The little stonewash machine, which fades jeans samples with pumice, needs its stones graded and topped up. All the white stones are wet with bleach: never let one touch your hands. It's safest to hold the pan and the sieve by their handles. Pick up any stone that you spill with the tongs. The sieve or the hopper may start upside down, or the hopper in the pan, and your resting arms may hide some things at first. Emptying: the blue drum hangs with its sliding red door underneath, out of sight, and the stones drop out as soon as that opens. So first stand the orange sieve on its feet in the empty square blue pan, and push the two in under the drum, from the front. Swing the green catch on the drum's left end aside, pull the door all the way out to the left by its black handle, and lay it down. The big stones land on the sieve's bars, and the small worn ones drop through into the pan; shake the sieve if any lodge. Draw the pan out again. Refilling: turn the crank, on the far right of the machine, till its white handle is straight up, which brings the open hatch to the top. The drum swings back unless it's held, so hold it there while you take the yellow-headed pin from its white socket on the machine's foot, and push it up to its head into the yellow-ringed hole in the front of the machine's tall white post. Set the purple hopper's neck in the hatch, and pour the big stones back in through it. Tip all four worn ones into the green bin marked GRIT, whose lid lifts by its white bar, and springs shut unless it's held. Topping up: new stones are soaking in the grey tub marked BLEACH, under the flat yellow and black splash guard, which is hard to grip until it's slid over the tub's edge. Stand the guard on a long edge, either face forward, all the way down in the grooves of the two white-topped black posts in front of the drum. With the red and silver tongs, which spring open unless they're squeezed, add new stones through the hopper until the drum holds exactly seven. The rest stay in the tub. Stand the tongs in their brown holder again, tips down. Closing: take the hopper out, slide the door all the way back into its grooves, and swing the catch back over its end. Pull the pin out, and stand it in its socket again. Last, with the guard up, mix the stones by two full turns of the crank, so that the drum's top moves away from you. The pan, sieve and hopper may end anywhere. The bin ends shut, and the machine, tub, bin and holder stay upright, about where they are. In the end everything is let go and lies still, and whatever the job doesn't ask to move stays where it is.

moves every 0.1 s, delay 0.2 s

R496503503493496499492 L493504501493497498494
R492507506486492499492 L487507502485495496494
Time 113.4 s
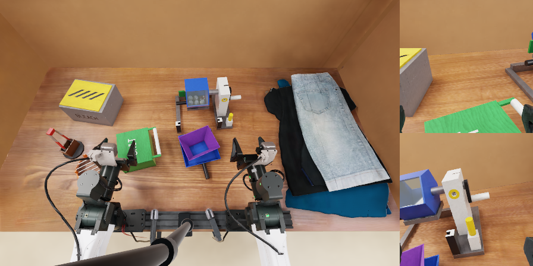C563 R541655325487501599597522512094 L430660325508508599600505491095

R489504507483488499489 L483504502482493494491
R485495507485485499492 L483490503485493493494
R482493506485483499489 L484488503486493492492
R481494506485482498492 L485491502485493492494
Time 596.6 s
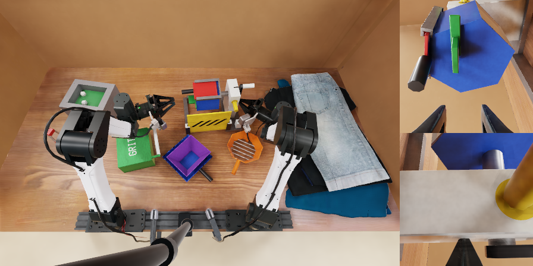C563 R541676381422500562501400502000 L474665371593501536496600507029

R453499487502486499500 L499498500
R450499485502484499500
R447499484502483499500
R444499482502481499500
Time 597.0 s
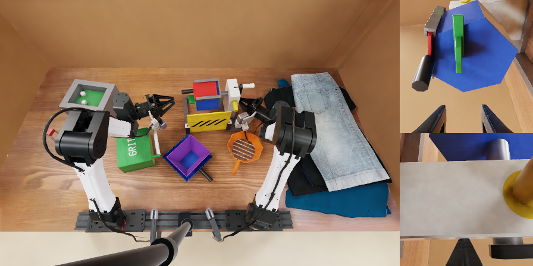C563 R541676383425500566501400502000 L474664371593501536496600508029

R442499481502480499500
R443499479501479499500
R444499477501478499500
R449499478501479499500
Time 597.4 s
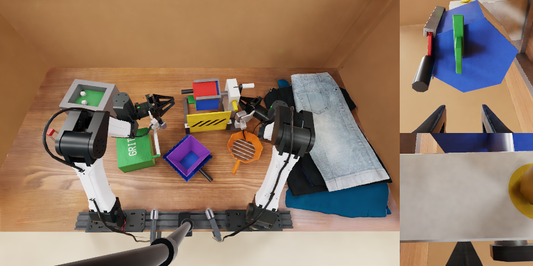C563 R540676385427500569501400502000 L474664371593501536496600508029

R453499479501480499500
R456499481502482499500
R456499481502482499500
R459499482501483499500
R461499483501484499500
R464499484501485499500
R467499485501486499500
R468499486501486499500
R468499485501486499500
R468499485501486499500
R468499485501486499500
R468499485501486499500
R468499485501486499500
R468499485501486499500
R468499485501486499500
R468499485501486499500
R465500484501478499500
R462501483501470499500
R457501478502468499500
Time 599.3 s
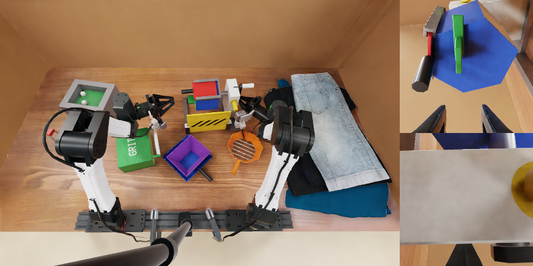C563 R540676386427501569501400503000 L474664371593501536496600508029

R453502472502470499500
R447502468501472499500
R442502466501471499500
R439502466501471499500
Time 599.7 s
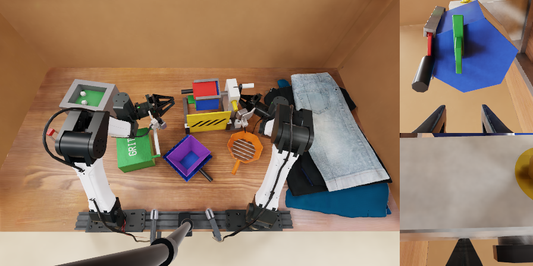C563 R540676387422500563501400502000 L474664371593501536496600508029

R436502466501471499500
R433501466501471499500
R433501466501472499500
R434502466501472499500
R434502466501472499500
R435502465501471499500
R436502465501471499500
R436502465501471499500
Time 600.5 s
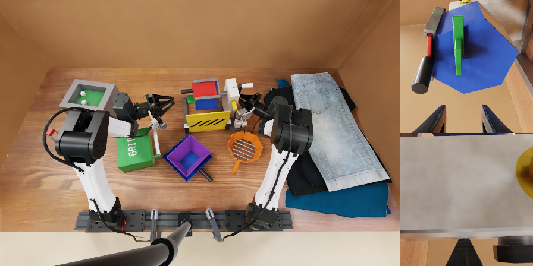C563 R539676387422500563501400502000 L474664371593501536496600508029

R436502465501471499500
R436502465501471499500
R436502465501471499500
R436502465501471499500
R436501465501471499500
R436502465501471499500
R436502465501471499500
R500500500500500500500
hold
R496500499
R495500498
R496500499
R499500500500499500500
R500500500500500500500
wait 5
L502489502500500500486
L504477504500500500486
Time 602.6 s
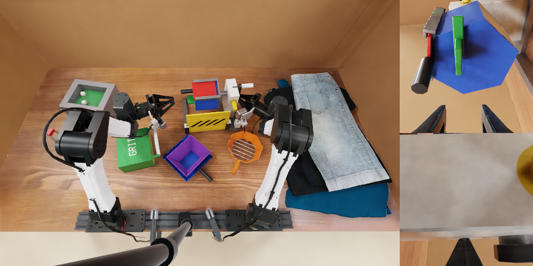C563 R539676388422500563501400502000 L474664371593501536496600508029

L508466505502500500487
L511453507507500500493
L516454508509501500500
L520462507508501500500
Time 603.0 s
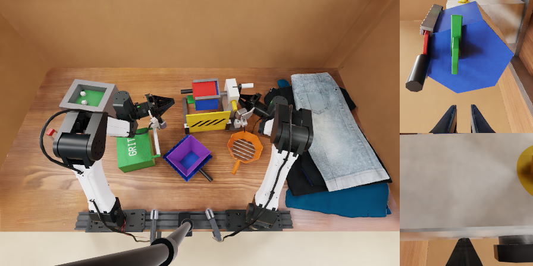C563 R539676388422500563501400502000 L474661372593504537495600501009

L516472504507501500500
L510476503507500500500
L506477503507500499500
L505477503507500499500
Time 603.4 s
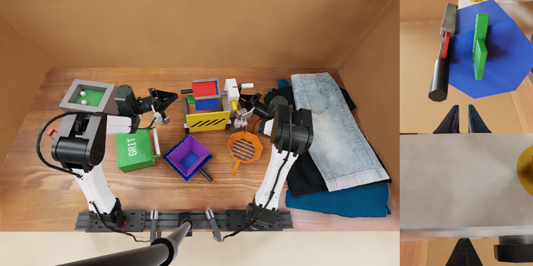C563 R539676388422500563501400502000 L478659373593504536495600502009

L506477502506501499500
L506478501506501499500
L506478501506501499500
L506478501506501499500
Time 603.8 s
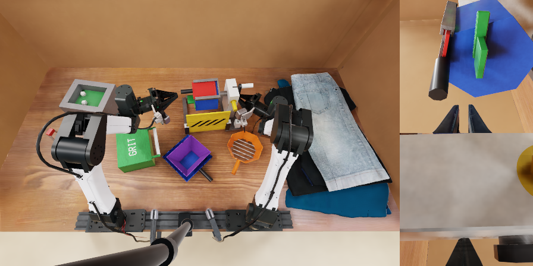C563 R539676388422500563501400502000 L477658373593504537495600503009

L506478501506501499500
L506478501506501499500
L505480501505501499500
L502485501504501500500
L501493500
hold
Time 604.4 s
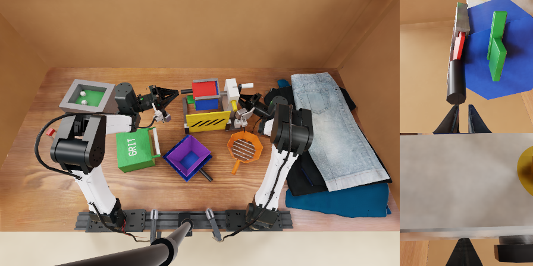C563 R539676387422501563501400503000 L479653374593501536496600508009

hold
hold
L505500501
L509499502
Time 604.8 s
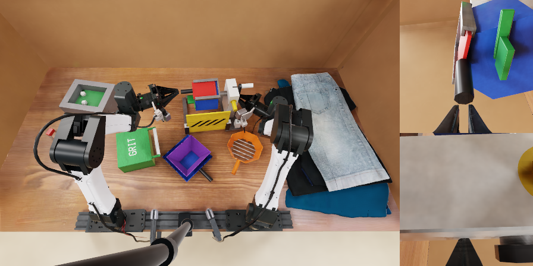C563 R539676387422501563501400503000 L479653374593501536496600508009

L508499501
L507501502
L506503503
L507502503
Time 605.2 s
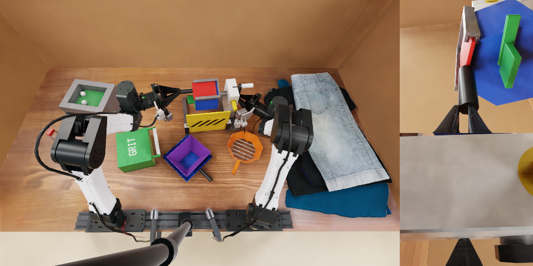C563 R539676387422501563501400503000 L481652374594501535496600509009

L508504503
L508505503
L509505503
L509506503
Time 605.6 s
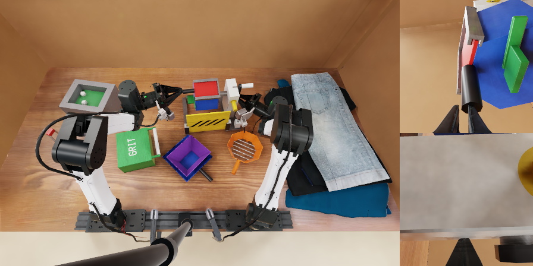C563 R539676387422501563501400503000 L483651374593501536496599509009

L509506502
L509506500
L509507500
L509507499
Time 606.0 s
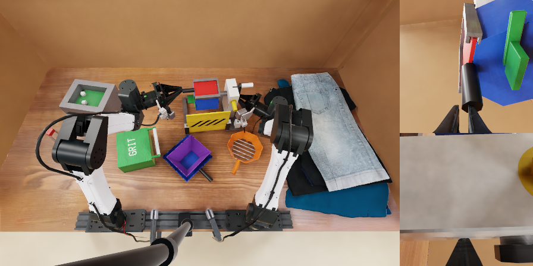C563 R539676387422501563501400503000 L483651375593501538495599509009

L509507499
L509507499
L509507499
L509507499
L509507499
L509507498
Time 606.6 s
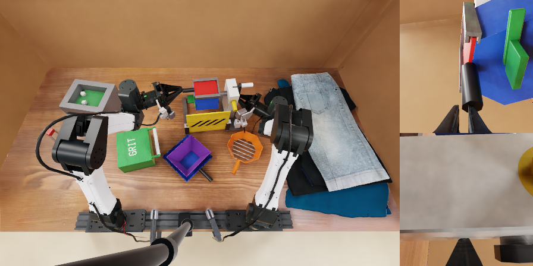C563 R539676387422501563501400503000 L483651375592501539495599509009

L509507498
L499507496
L489508495
L483517488498502500505
L476526481498500500505
L478539477495499500515
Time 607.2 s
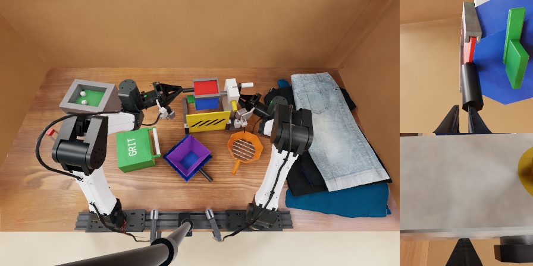C563 R539676387422501563501400503000 L483650375593500537496599512010

L482542478494497500513
L488539482494497500506
L490535488492498500500
L496529497491498500500
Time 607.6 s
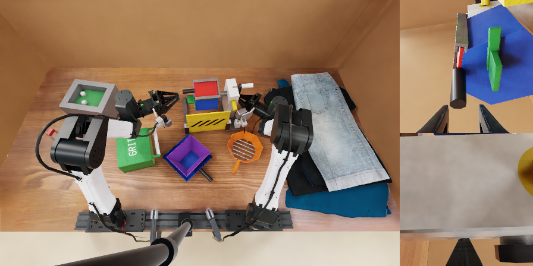C563 R539676387422501563501400503000 L479657368593498537496599515025

L500521502493498500500
L502518504494497500500
L503515505494498500500
L502512507495497500500
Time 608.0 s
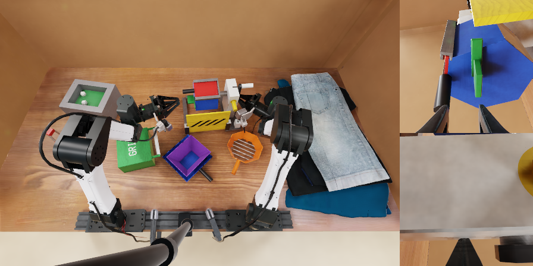C563 R539676387422501563501400503000 L480660367593499537496599512025

L501511508496497500500
L501512508496497500500
L501513508495498500500
L498513507495498500500
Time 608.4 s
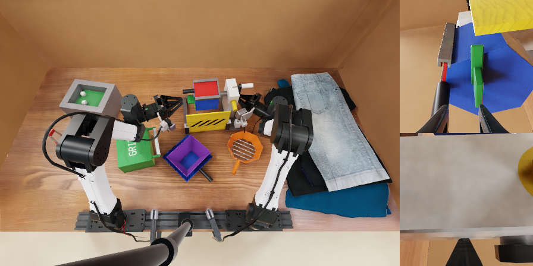C563 R539676387422501563501400503000 L484660368593499537496599512025

L496513506495498500500
L494514504495497500500
L494514504495498500500
L494514503495498500500
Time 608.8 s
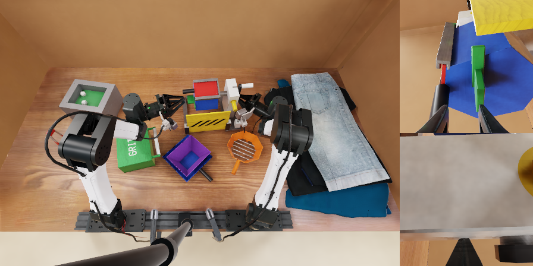C563 R539676387422501563501400503000 L484660369593499538496599512025

L494514503495498500500
L494514503495498500500
L494514503495498500500
L494514503495498500500
L494513503495498500500
L494511502496498500500
L495507501497498500500
